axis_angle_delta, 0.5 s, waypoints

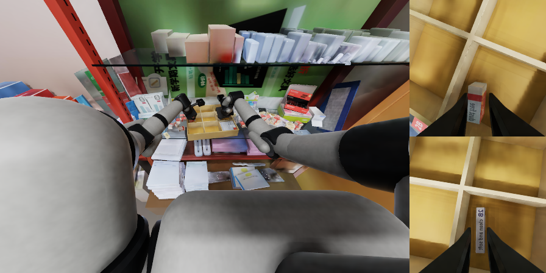R 697 -44 44, 53 19 -82, 31 -95 -2, 17. L 691 140 41, 43 -22 -88, -82 -50 -27, 23. Base. Camera 63 60 512, 69 0 -72, 0 -100 0

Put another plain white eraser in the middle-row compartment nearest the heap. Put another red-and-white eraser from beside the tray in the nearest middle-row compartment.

right position: -1.6 -2.7 5.3; gripper: 2.4
left position: 0.2 0.4 1.8; rotation: -0.37 0.85 -0.37 0.1; gripper: 2.3
base: 0.0 0.0 0.0
